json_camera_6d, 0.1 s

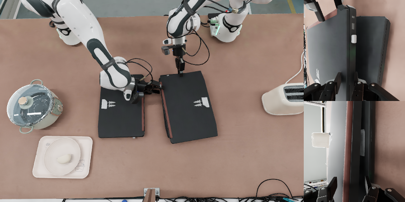R 52 -66 1070, 90 14 41, -43 37 82, 57. L 172 -162 1089, 12 91 41, -11 -39 91, 29. Camera 1052, -2 -34 -94
{"right": {"position": [0.052, -0.066, 1.070], "rotation": [0.037, 0.917, -0.398, -0.430, 0.374, 0.822], "gripper": 0.057}, "left": {"position": [0.172, -0.162, 1.089], "rotation": [-0.987, 0.154, -0.048, -0.106, -0.395, 0.913], "gripper": 0.029}}

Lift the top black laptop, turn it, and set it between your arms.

{"right": {"position": [0.070, -0.066, 1.070], "rotation": [0.040, 0.916, -0.398, -0.434, 0.375, 0.819], "gripper": 0.057}, "left": {"position": [0.172, -0.162, 1.093], "rotation": [-0.987, 0.152, -0.046, -0.104, -0.402, 0.910], "gripper": 0.000}}
